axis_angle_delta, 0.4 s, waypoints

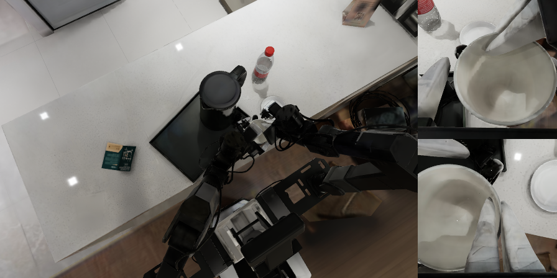R 283 -240 152, 58 12 -80, 20 -98 0, 7. L 276 -201 158, 19 -90 -40, -98 -20 -1, 101. Camera 174 56 955, 20 -12 -97, -51 -86 0

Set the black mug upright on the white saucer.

right position: 0.3 0.1 0.5; rotation: 0.42 -0.90 -0.06 1.7; gripper: 0.0
left position: 0.0 0.3 -0.5; rotation: 0.85 0.52 -0.02 1.7; gripper: 10.1
